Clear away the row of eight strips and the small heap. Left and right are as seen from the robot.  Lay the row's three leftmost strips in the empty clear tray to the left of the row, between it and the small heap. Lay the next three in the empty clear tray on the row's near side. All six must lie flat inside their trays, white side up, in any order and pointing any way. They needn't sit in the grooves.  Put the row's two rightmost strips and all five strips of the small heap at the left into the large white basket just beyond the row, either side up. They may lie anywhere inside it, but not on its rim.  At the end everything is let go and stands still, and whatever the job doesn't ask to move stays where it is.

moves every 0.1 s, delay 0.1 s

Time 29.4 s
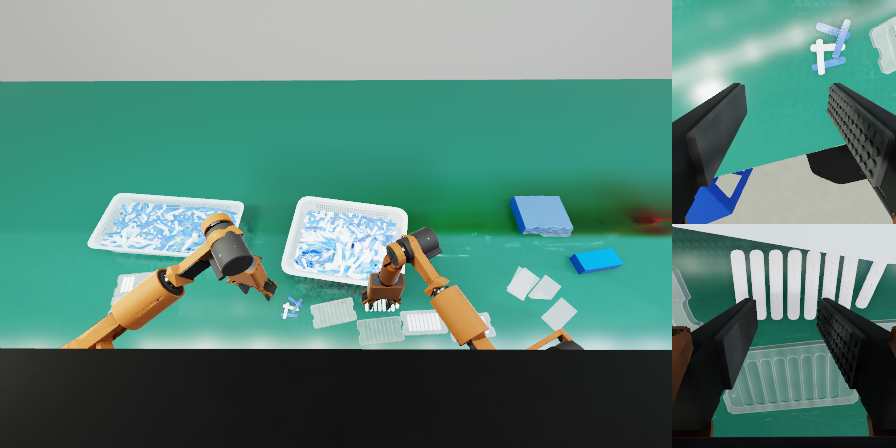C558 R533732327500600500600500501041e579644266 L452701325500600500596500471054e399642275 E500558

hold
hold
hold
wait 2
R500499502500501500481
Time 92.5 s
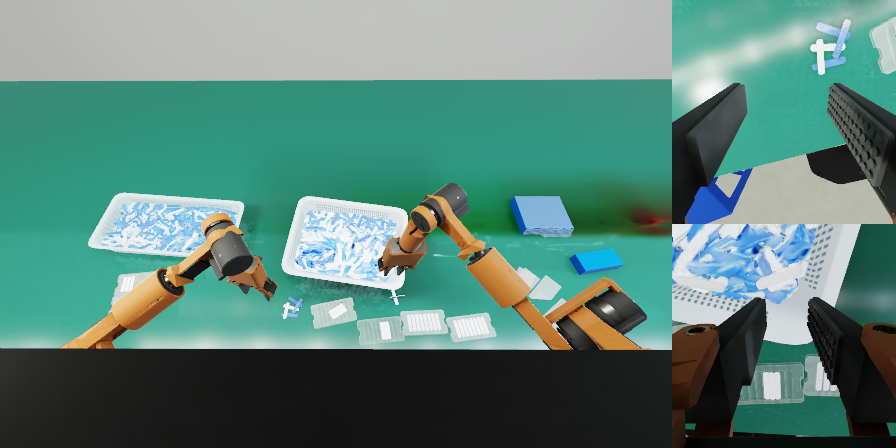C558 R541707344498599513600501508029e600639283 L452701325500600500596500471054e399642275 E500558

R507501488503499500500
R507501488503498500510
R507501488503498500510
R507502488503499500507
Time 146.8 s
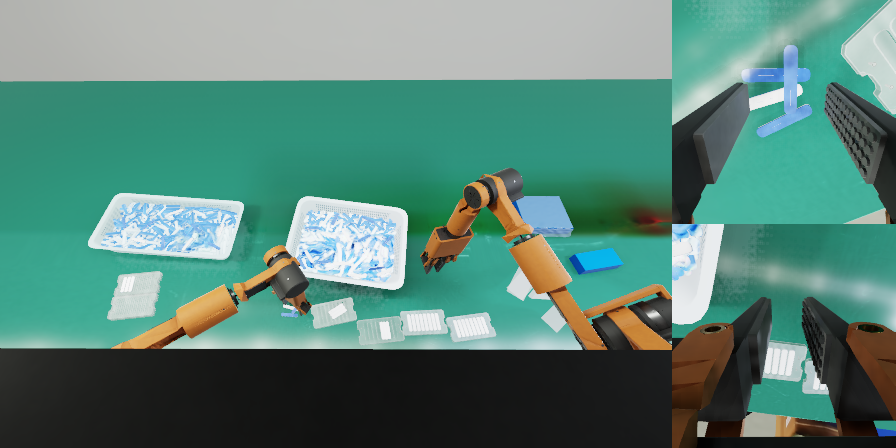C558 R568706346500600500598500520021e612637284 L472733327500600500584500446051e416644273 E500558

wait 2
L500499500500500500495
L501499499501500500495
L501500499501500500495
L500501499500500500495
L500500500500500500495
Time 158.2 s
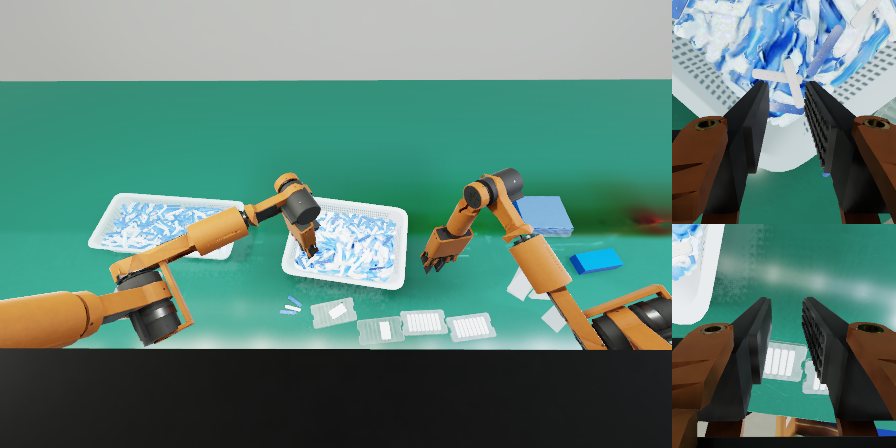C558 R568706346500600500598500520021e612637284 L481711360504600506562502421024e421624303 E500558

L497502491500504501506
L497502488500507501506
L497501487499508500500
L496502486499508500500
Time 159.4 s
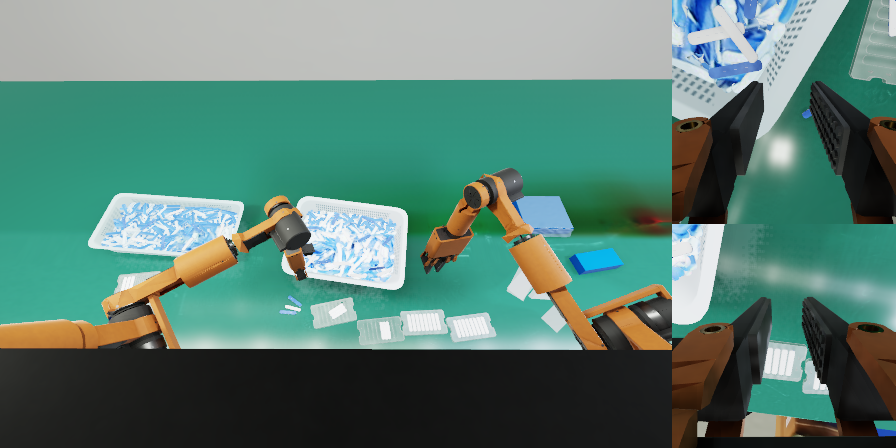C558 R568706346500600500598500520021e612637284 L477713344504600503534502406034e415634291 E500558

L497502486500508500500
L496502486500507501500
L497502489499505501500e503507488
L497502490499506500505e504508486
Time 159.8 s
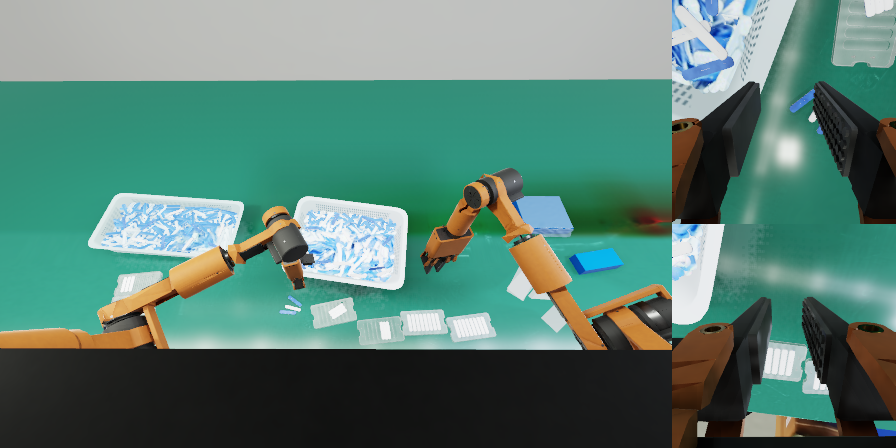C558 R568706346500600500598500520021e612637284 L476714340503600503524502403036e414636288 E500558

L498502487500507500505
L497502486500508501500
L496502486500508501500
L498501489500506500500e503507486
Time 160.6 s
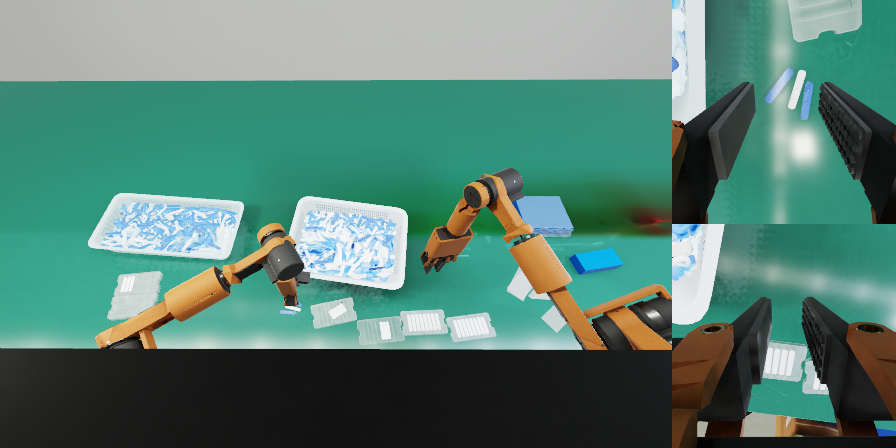C558 R568706346500600500598500520021e612637284 L473716329502600501501501400044e413641279 E500558

L499508493500507500509e504505488
L499512496500506500509e508506487
L499513496499505501506
L499512496499506501500
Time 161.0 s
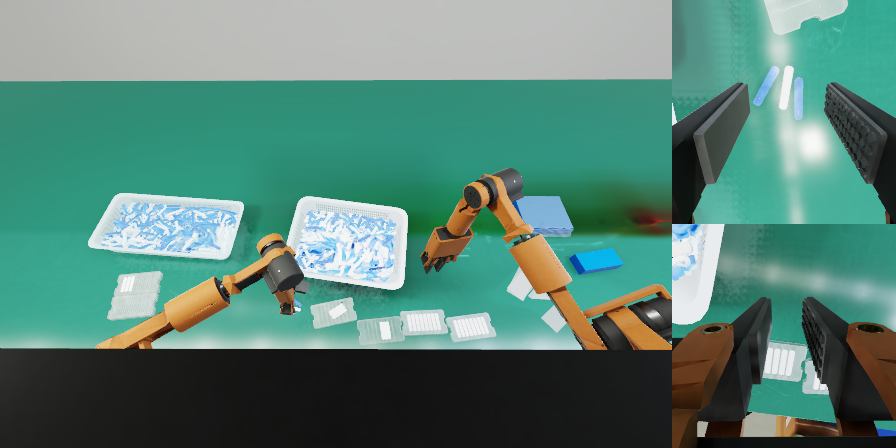C558 R568706346500600500598500520021e612637284 L472720326501600501490501401051e413643275 E500558

L500511497500506500500
L499510497500505500500e505504490
L499505498e508504489
L501505499500501500509
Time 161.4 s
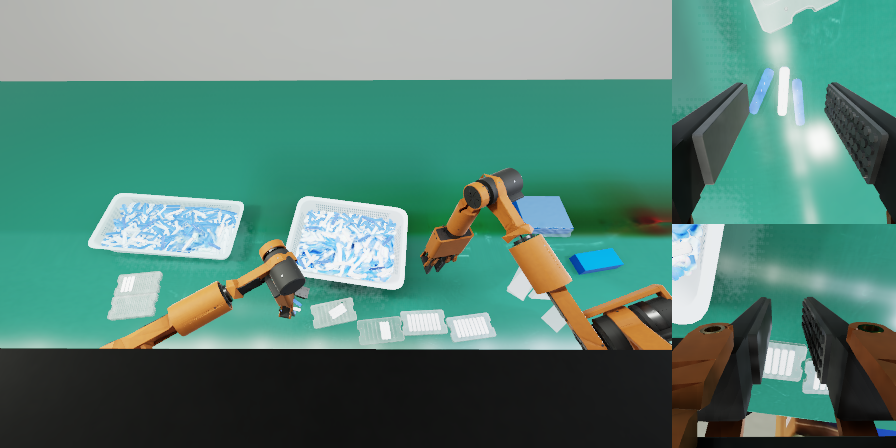C558 R568706346500600500598500520021e612637284 L472725325501600500482500402051e414643274 E500558

L500507500500503500509
L500507500500503500506
L500506500
L500506500500502500500e505501496
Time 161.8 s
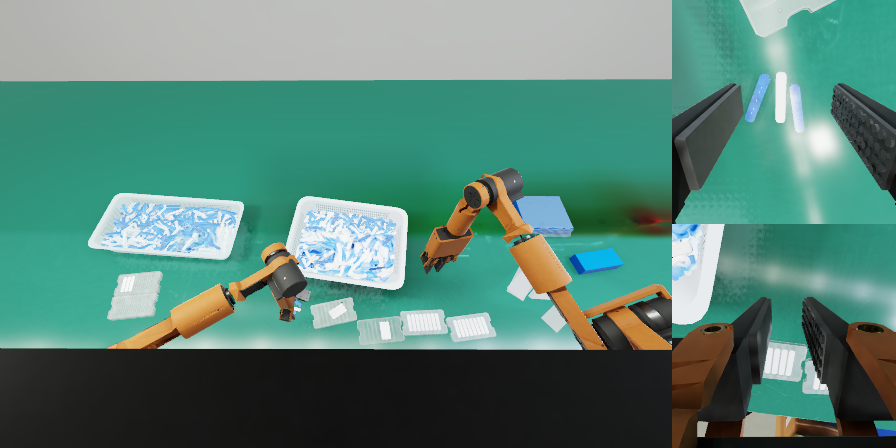C558 R568706346500600500598500520021e612637284 L473727325501600500479500402059e415644273 E500558

L500505500500503500500e506501495
L500505499
L500504500500501500500
L500504500500502501500
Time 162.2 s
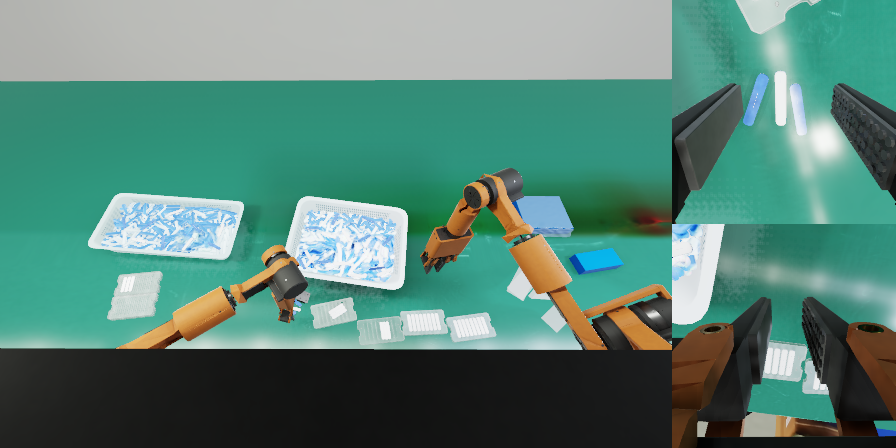C558 R568706346500600500598500520021e612637284 L472730325501600500475500403059e416644272 E500558

L500504500
L501503500500502500500
L500504500
L500504500500502500500
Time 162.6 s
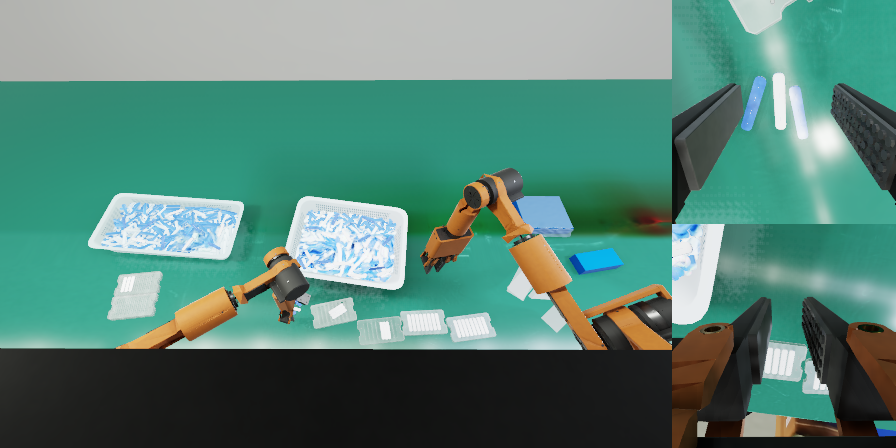C558 R568706346500600500598500520021e612637284 L472732325500600500473500404059e416644272 E500558

L500504500
L500504501500501500500
L500503500500502500500e504501497
L500503500e504501496
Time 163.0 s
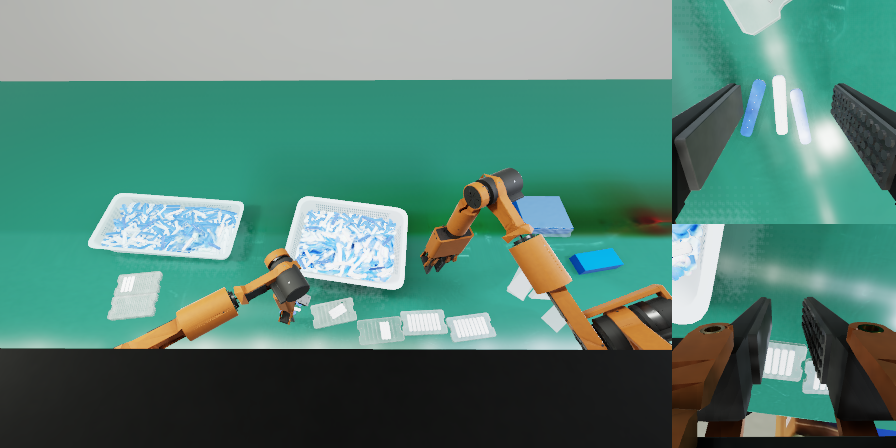C558 R568706346500600500598500520021e612637284 L472734325500600500470500404059e416644272 E500558

L500502500
hold
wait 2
L500501501500501500500
L500503502
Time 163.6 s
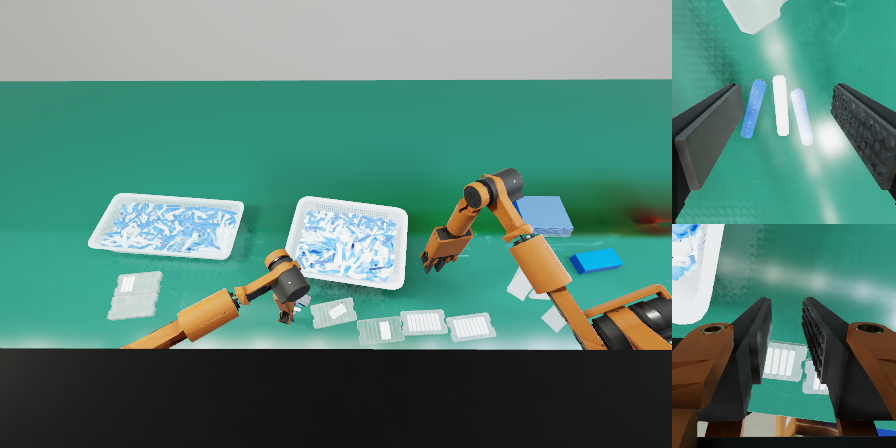C558 R568706346500600500598500520021e612637284 L472734325500600500469500405059e417644272 E500558

L500504502500502500500
L500503502
L500503503500501501500
L500503503
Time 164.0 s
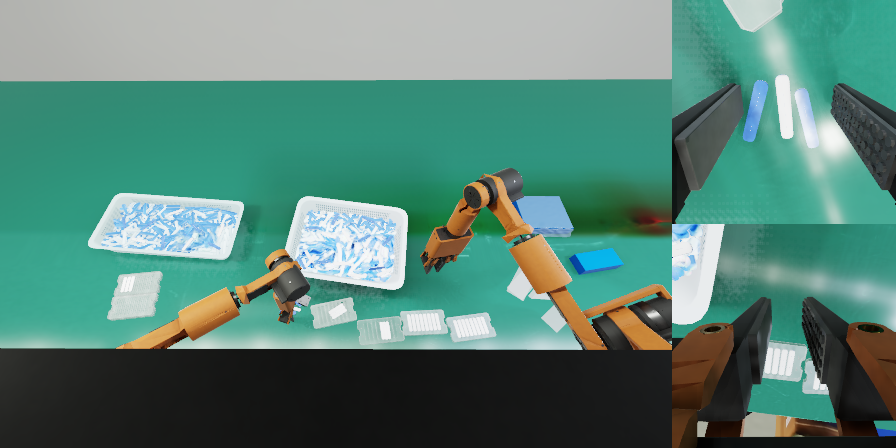C558 R568706346500600500598500520021e612637284 L472736326500600500467500405059e417644272 E500558

L500502503500502500500
L500503501
L500503500
L500502500
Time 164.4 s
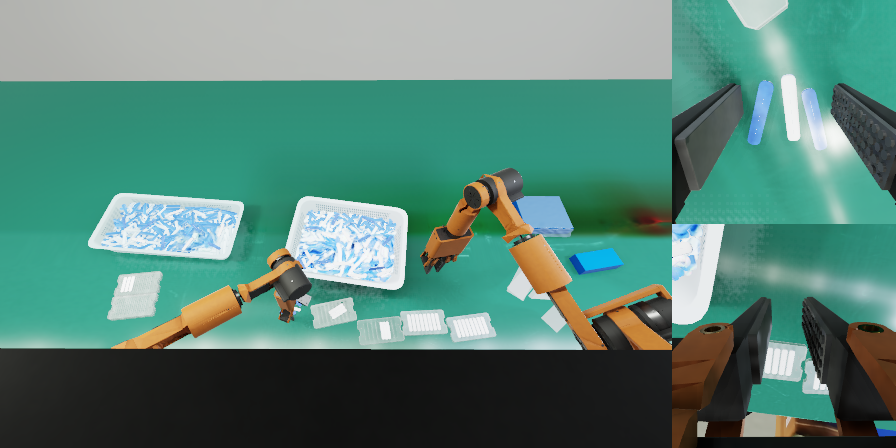C558 R568706346500600500598500520021e612637284 L472737327500600500465500406059e418643274 E500558

L500502500
L500503500
L500500500
L500500500
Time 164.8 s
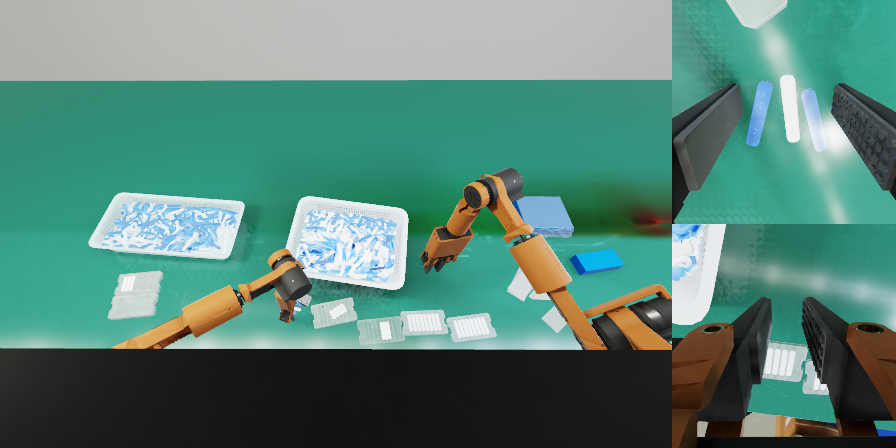C558 R568706346500600500598500520021e612637284 L472738327500600500465500406059e418643274 E500558

hold
hold
L500499500500500500495
L500498500500500500495
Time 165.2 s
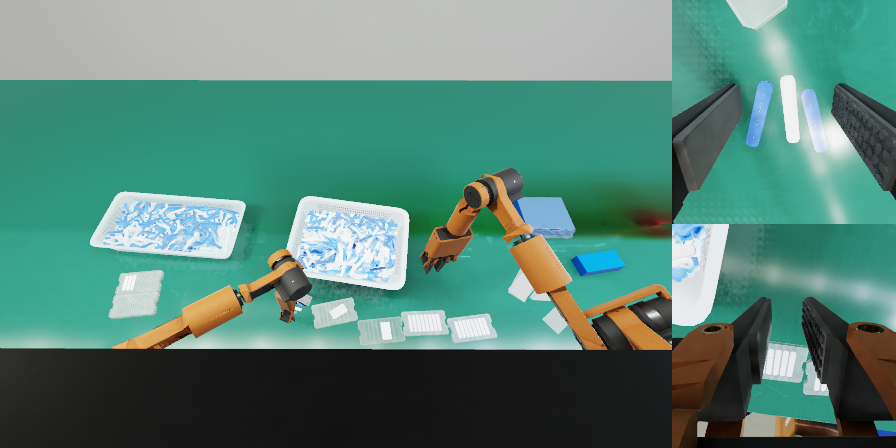C558 R568706346500600500598500520021e612637284 L472738327500600500465500406059e418643274 E500558

L500497500500500500495
L500497500500500500492
L500498500500500500492
L500498500500500500492
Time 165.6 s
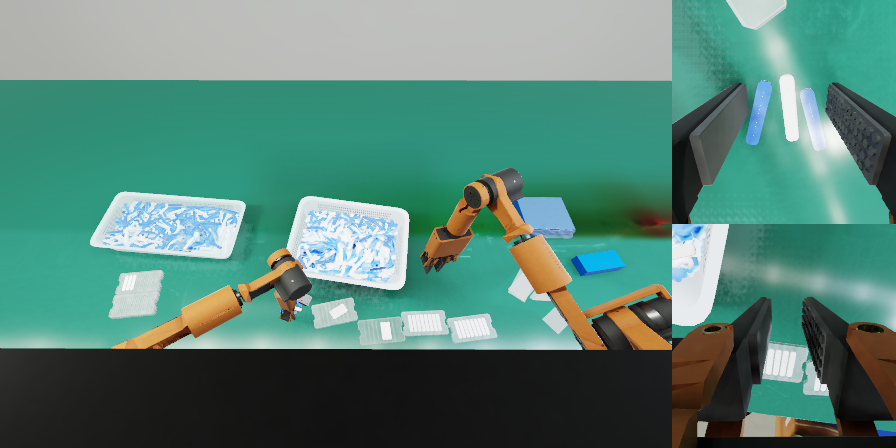C558 R568706346500600500598500520021e612637284 L472737327500600500465500406048e418643274 E500558

L500498500500500500492
L500499500500500500492
L500499500500500500492
L500499500500500500492
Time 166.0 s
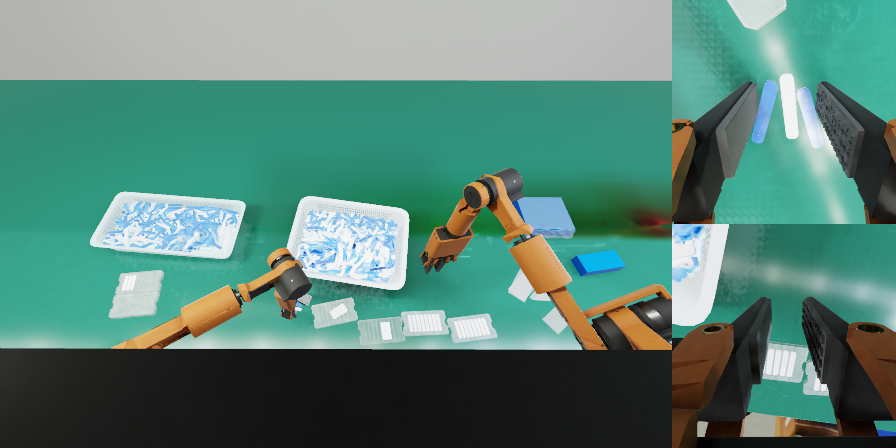C558 R568706346500600500598500520021e612637284 L472736327500600500465500406038e418643274 E500558

L500500500500500500492
L500500500500500500492
L500500500500500500492
L500499500500500500492
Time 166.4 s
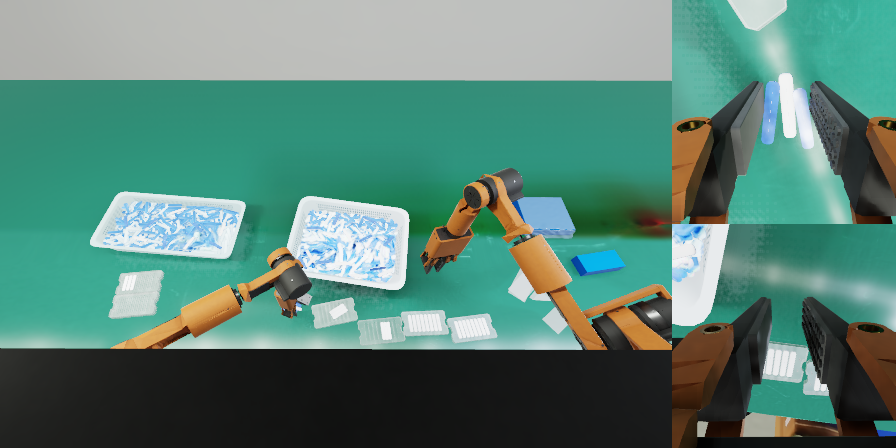C558 R568706346500600500598500520021e612637284 L472736327500600500465500406027e418643274 E500558

L498501498500500501492
L500499500500500500492
L500500500500500500492
L500500500500500500492
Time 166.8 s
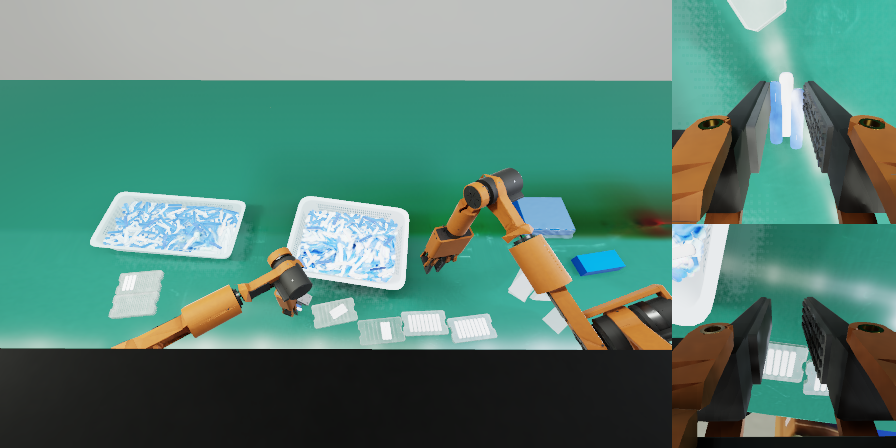C558 R568706346500600500598500520021e612637284 L472736327500600500465500406022e418643274 E500558

L500500500500500500495
L500500500500500500495
L500500500500500500506
hold
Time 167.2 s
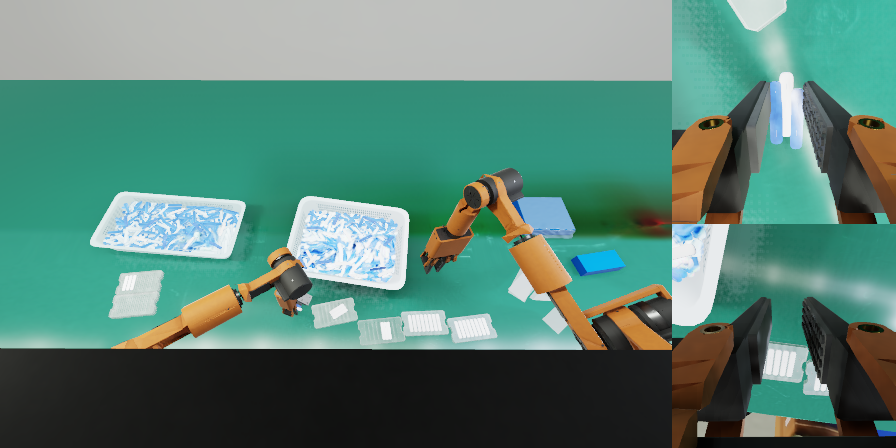C558 R568706346500600500598500520021e612637284 L473736327500600500465500406022e418643274 E500558

hold
hold
L500490500500500500509
L500480500501500499500
L500470499
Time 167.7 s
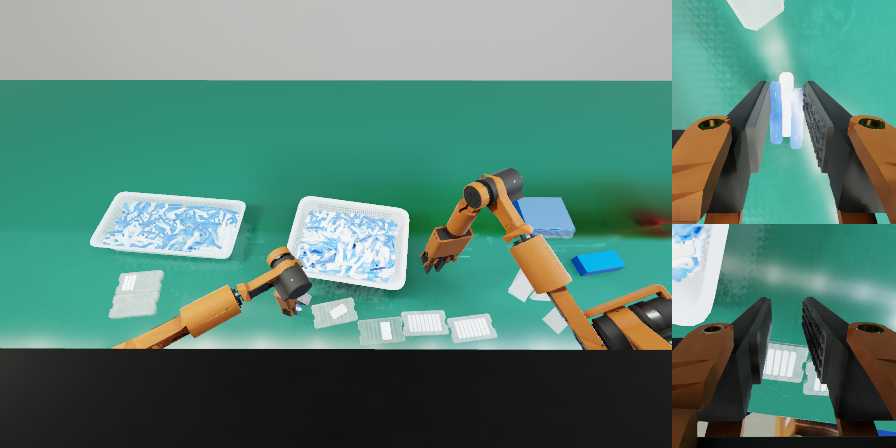C558 R568706346500600500598500520021e612637284 L472733327500600500465500406022e417643273 E500558

L500462499502500499500
L501457503503500498500
L502453507503500498500
L503471510
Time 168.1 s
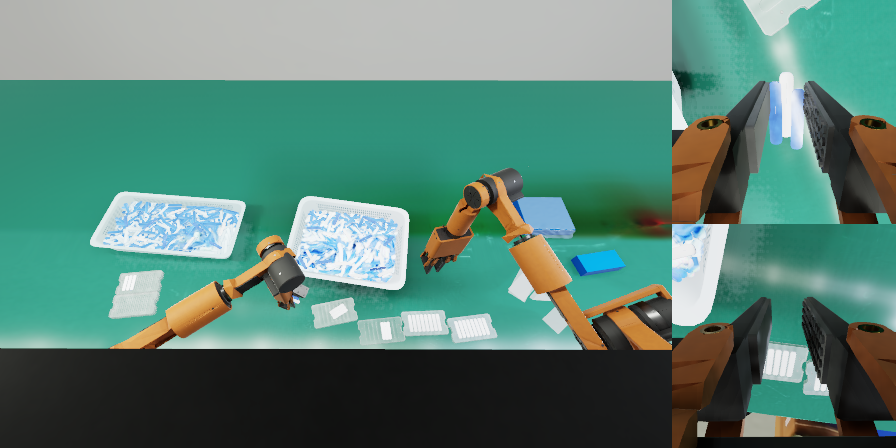C558 R568706346500600500598500520021e612637284 L473717328502600504465504406023e415644273 E500558

L503491512
L504497513501500499500e507497505
L505496513e507497505
L505497512
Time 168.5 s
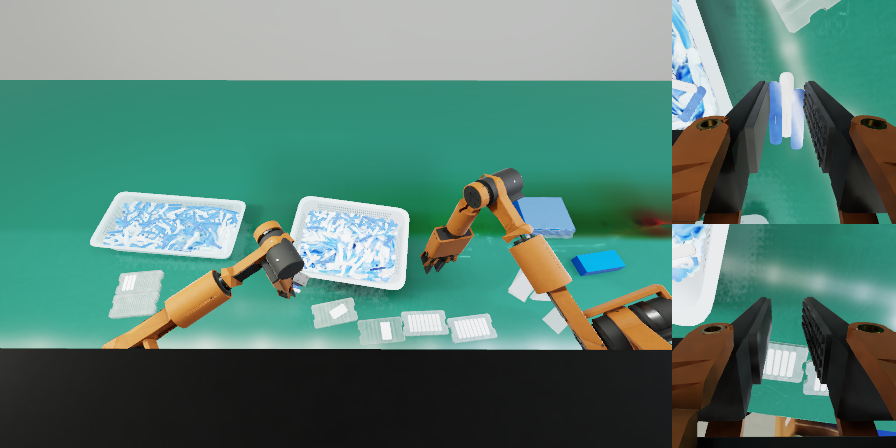C558 R568706346500600500598500520021e612637284 L474711333503600505466506406023e417642277 E500558

L505496514
L504496513501500500500
L503497508
L503499508
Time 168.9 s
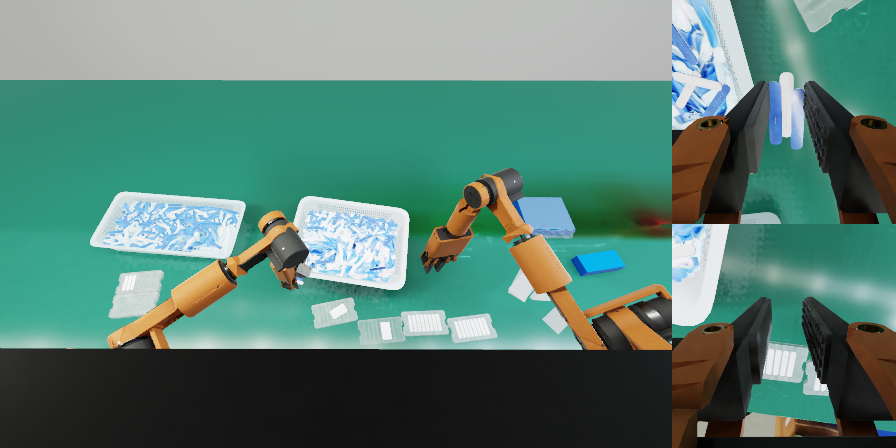C558 R568706346500600500598500520021e612637284 L475710338503600506466507406023e419640280 E500558

L504500512
L505499514501500499500
L505498513e499494512
L504499513e499492513
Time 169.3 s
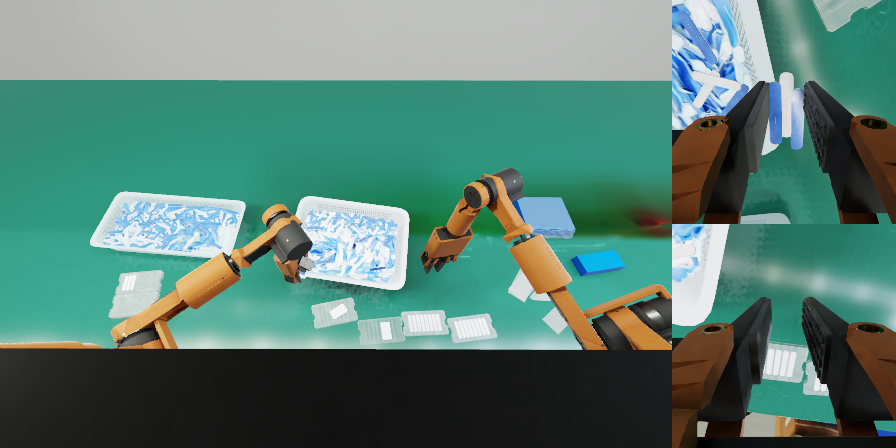C558 R568706346500600500598500520021e612637284 L477710343504600507466508406023e420638283 E500558

L504499514
L504499513501500500500
L504499510
L503499510
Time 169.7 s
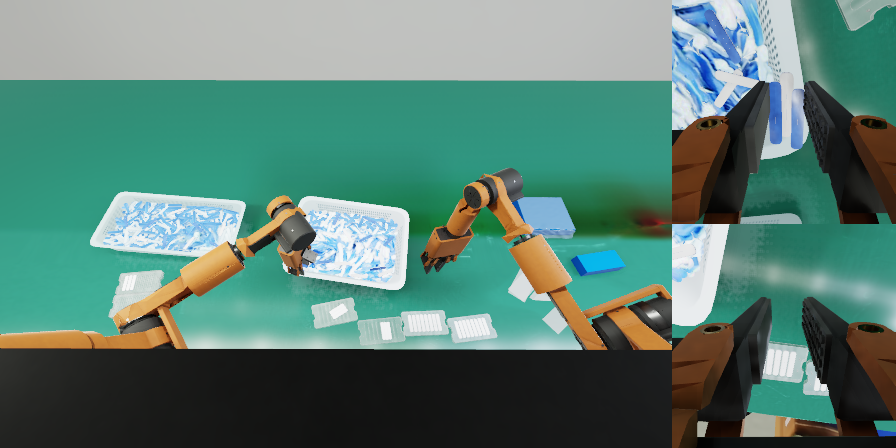C558 R568706346500600500598500520021e612637284 L478710348504600508466509406023e421635288 E500558

L504499512501500499500e499492512
L505499513e499491513
L504499513
L505499513
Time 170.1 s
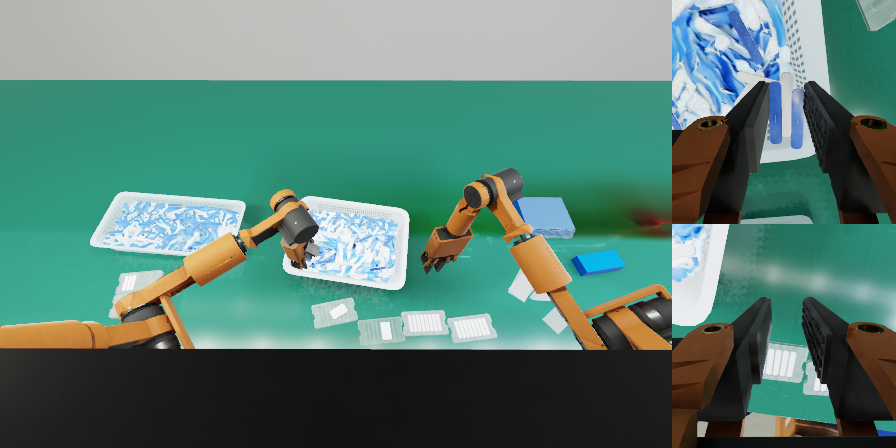C558 R568706346500600500598500520021e612637284 L480710353505600509466510407023e422633292 E500558

L505499514
L505499514
L504499510501500499500
L503500509e498493509
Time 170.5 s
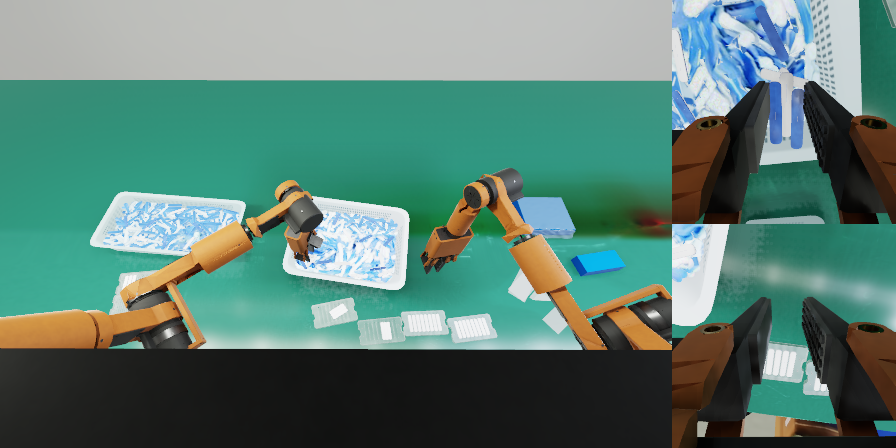C558 R568706346500600500598500520021e612637284 L482710359505599509466510407023e425629296 E500558

L503502511e500490512
L504501513
L503501512501500500500
L504500510
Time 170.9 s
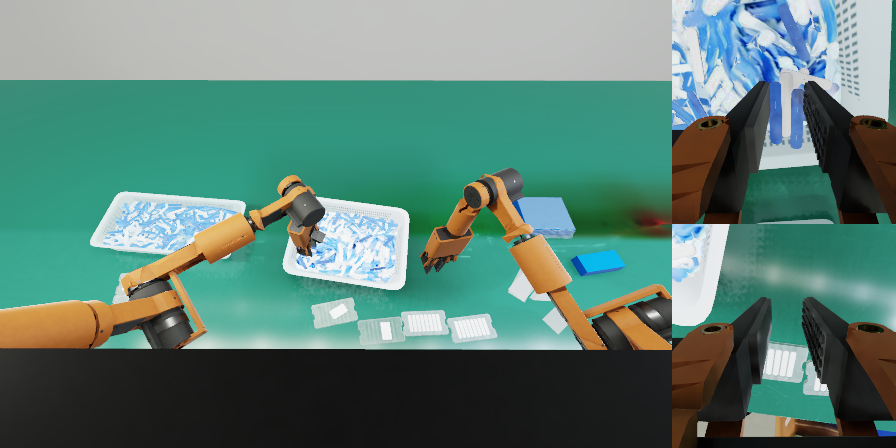C558 R568706346500600500598500520021e612637284 L484711364506599510466511407023e426625300 E500558

L503500509
L503500508
L503500507
L502500505501500499500e497495505
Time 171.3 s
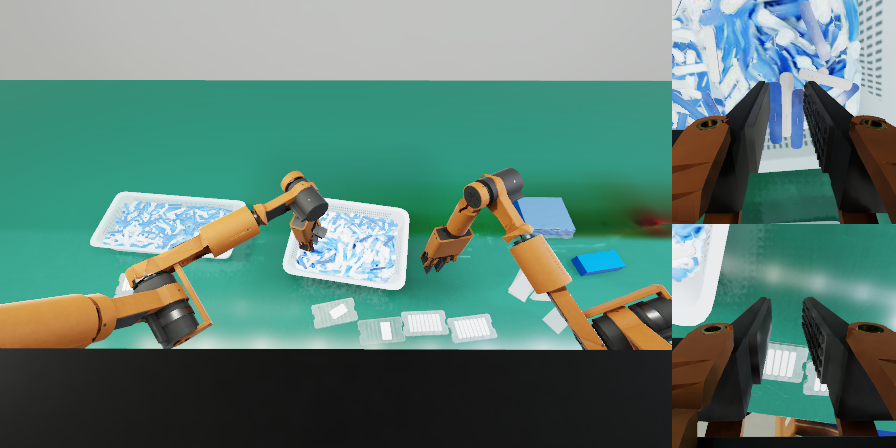C558 R568706346500600500598500520021e612637284 L485712367506599510466512407023e428623302 E500558

L501502502e495498503
L499505500
L500505500
L501505501
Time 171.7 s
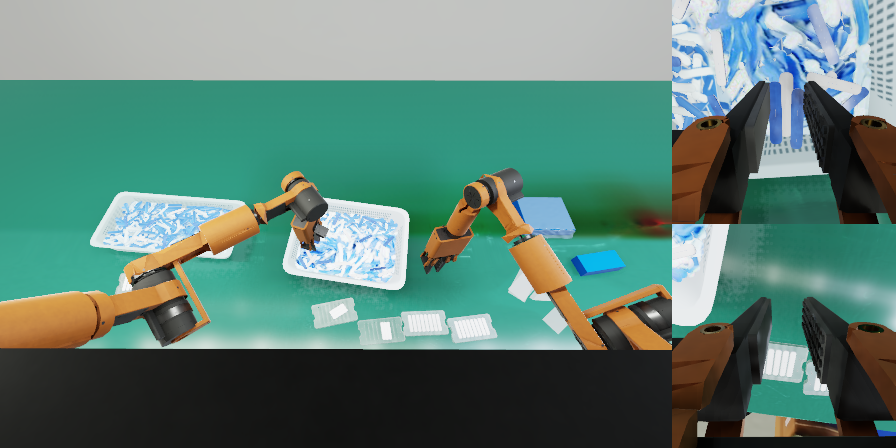C558 R568706346500600500598500520021e612637284 L485713368507599511466513407023e427622303 E500558

L501504500
L500503500
L500504501
L500504500501500500500
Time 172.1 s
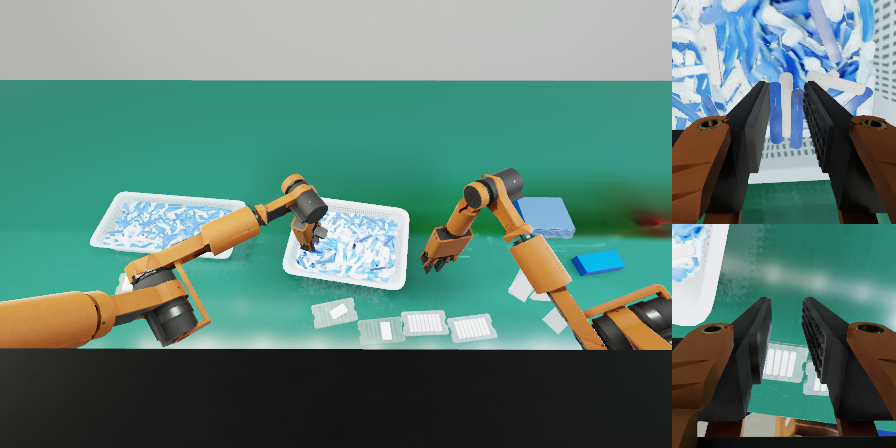C558 R568706346500600500598500520021e612637284 L485715368507599511466513407023e428622303 E500558

L500503500
L500504500
L501504500
L501503500500500499500
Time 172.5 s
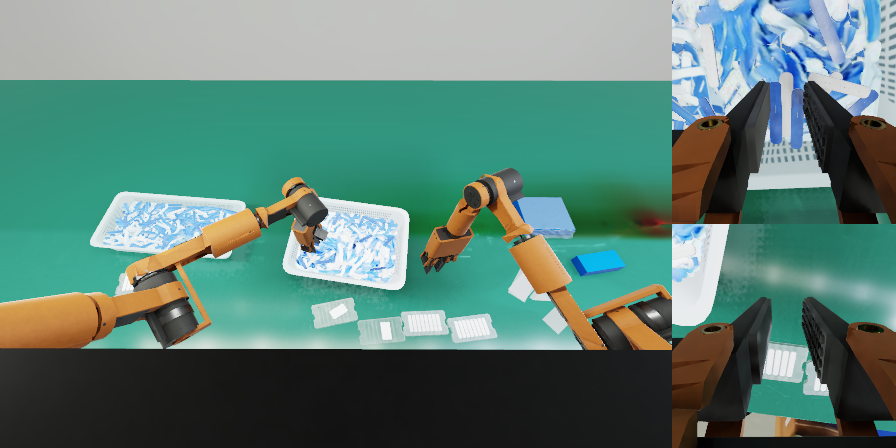C558 R568706346500600500598500520021e612637284 L485717369507599512466514407023e428623302 E500558

L500504500
L500504500
hold
hold
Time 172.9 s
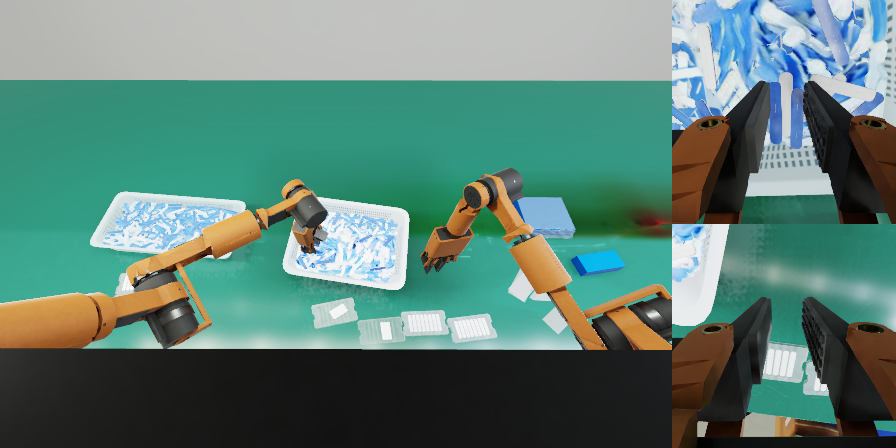C558 R568706346500600500598500520021e612637284 L485718369507599512466514407023e428623302 E500558

hold
hold
L500499500501501500514
L500499500501501500511
L501497500500500500509
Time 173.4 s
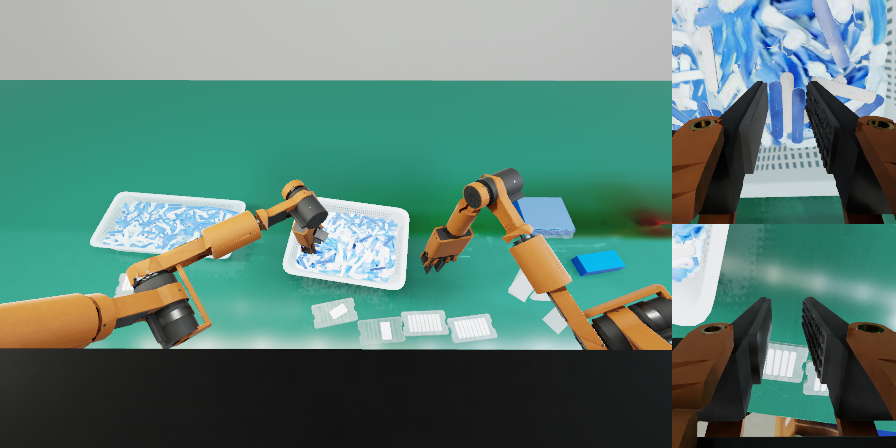C558 R568706346500600500598500520021e612637284 L486718369508599513466515407030e428623302 E500558

L500494500
L499482499
L498470499
L495480494500498500500
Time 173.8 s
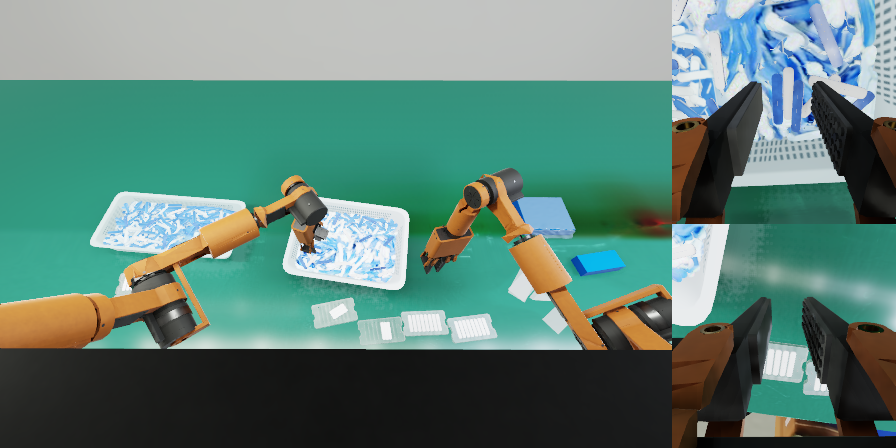C558 R568706346500600500598500520021e612637284 L486712368508599513465514407034e427624302 E500558

L493493490499496500500
L493498488499496501500
L493497488499496501500
L493497488499496500500
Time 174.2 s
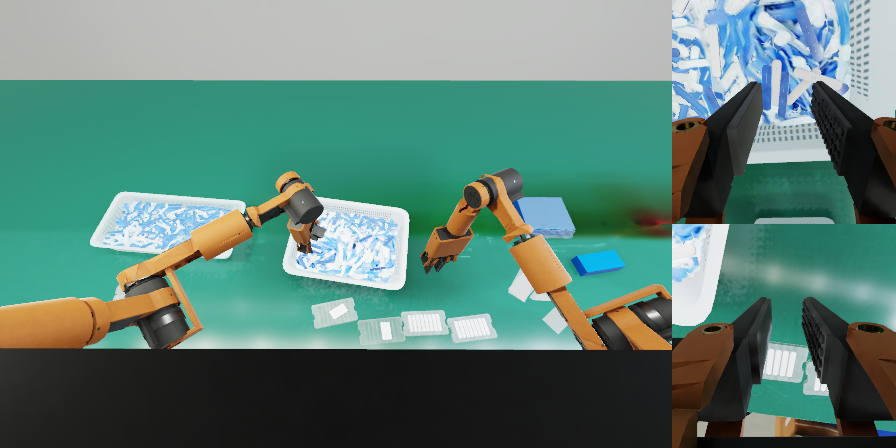C558 R568706346500600500598500520021e612637284 L483708364506599511471513405034e423626300 E500558

L493497488499496500500
L494498490500497500500
L494499491500497500500
L493500489499496500500
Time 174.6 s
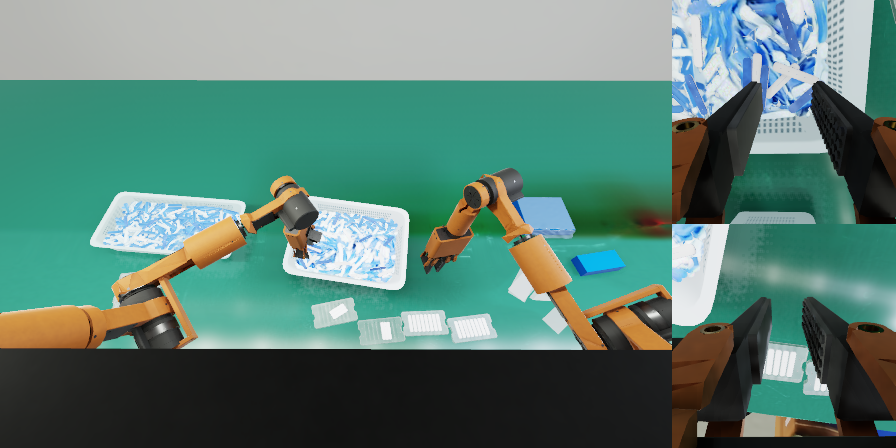C558 R568706346500600500598500520021e612637284 L481707360506599511476512404034e421629297 E500558

L493499488499496500500
L492499487499496501500
L492500487499496501500
L493500488499496500500
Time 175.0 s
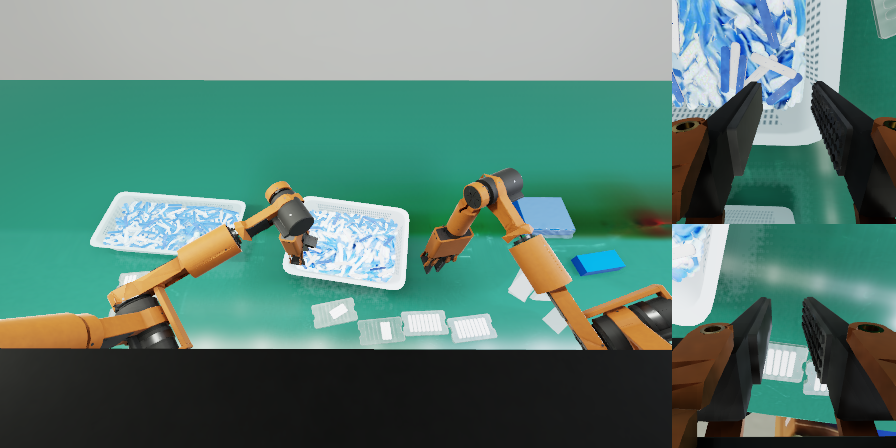C558 R568706346500600500598500520021e612637284 L478707355505599509482510402034e419631294 E500558

L493499488500496500500
L495499491500497500500
L494500491499497500500
L493500489499496501500
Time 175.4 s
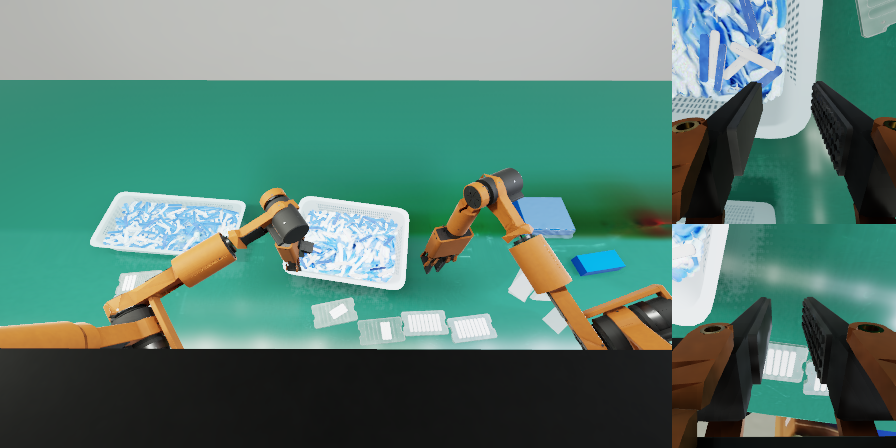C558 R568706346500600500598500520021e612637284 L476707350504600508488509401034e417634291 E500558

L493500487499496501500
L493499487499496500500
L492499488500496500500
L492499488500496500500
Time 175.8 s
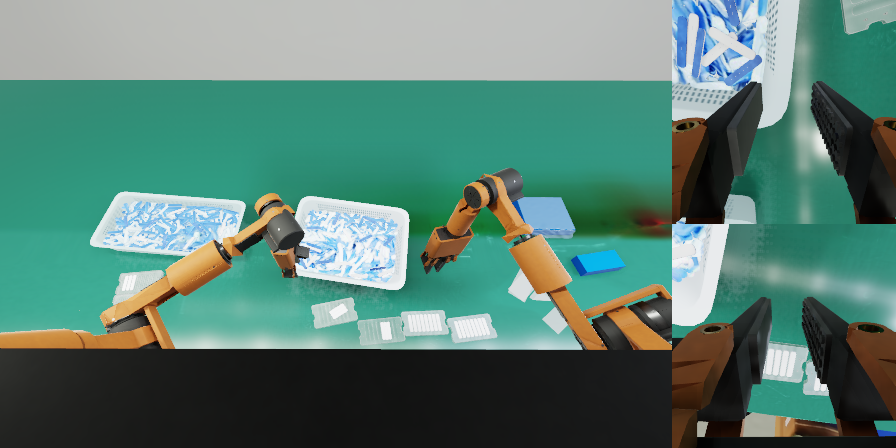C558 R568706346500600500598500520021e612637284 L473707345503600507494507400034e415636287 E500558

L493500487499496500500
L495500491499497500500
L495499491499497501500
L494499488499496501500e500506488
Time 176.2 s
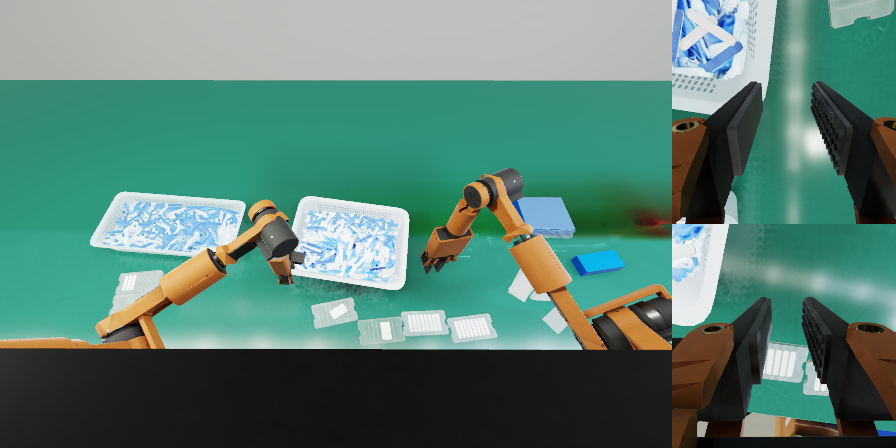C558 R568706346500600500598500520021e612637284 L470707341502600505500505400034e413639284 E500558

L493499487500496500500e499507486
L492500487500496500500
L492500488499496500500
L492500488499496500500
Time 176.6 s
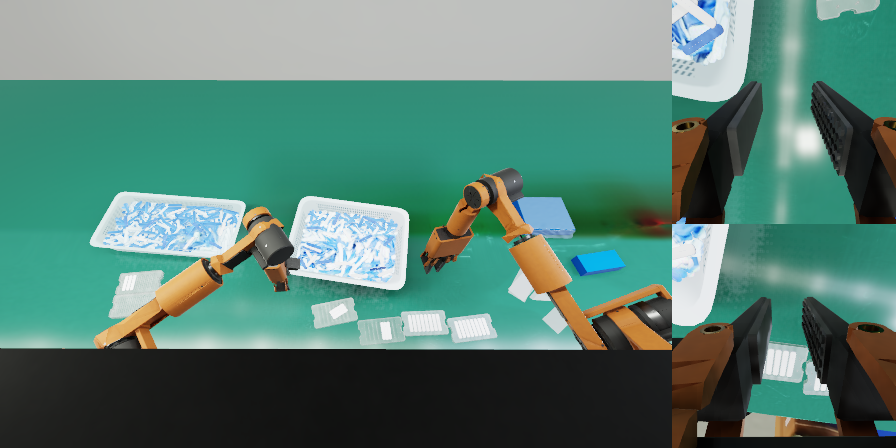C558 R568706346500600500598500520021e612637284 L467707335502600504507504400034e413641279 E500558

L494499488499496500500
L495499490499497501500
L495499492500497501500
L495499492500497500500
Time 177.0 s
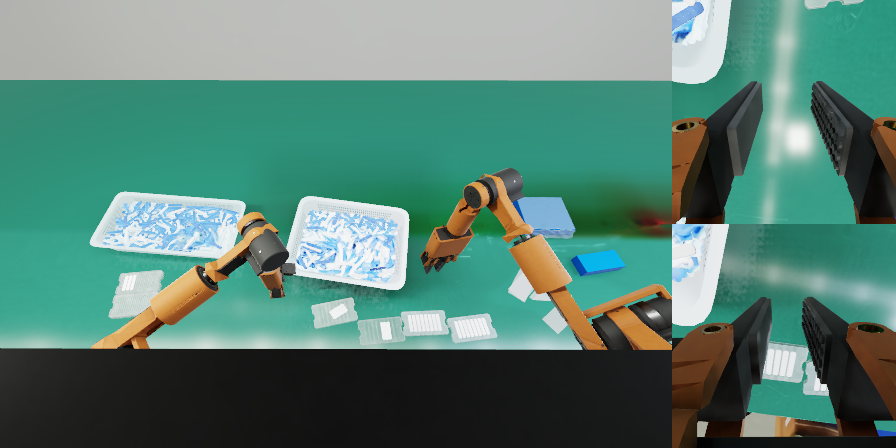C558 R568706346500600500598500520021e612637284 L465706331501600503512503401034e412642276 E500558

L495500492499497500500
L496500492
L496499493500498500500
L496499494
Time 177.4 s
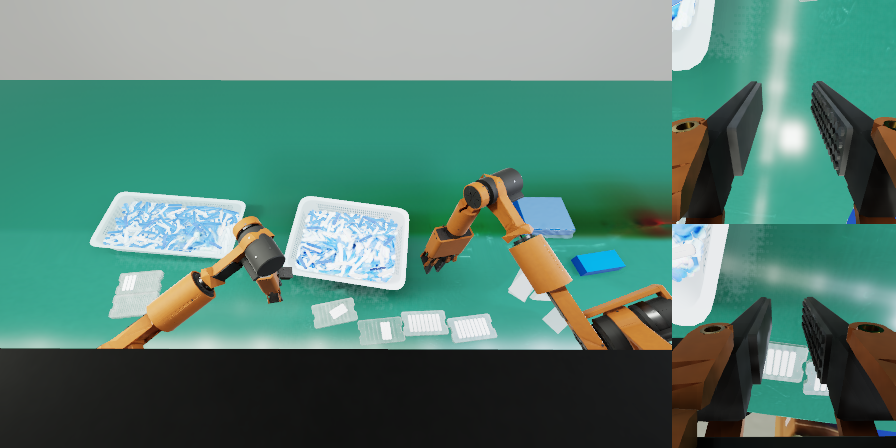C558 R568706346500600500598500520021e612637284 L463706327501600502516502401034e411644273 E500558

L497499495500498500500
L497499495
L497499495500499500500
L497500496500498500500
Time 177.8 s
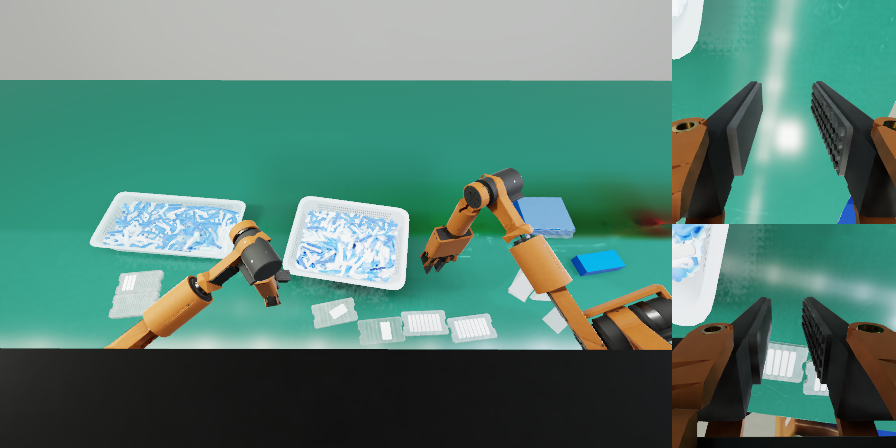C558 R568706346500600500598500520021e612637284 L462706326501600502518501402034e410644271 E500558

L497500496
L498499496500499500500
L498499496
L497499496500499500500
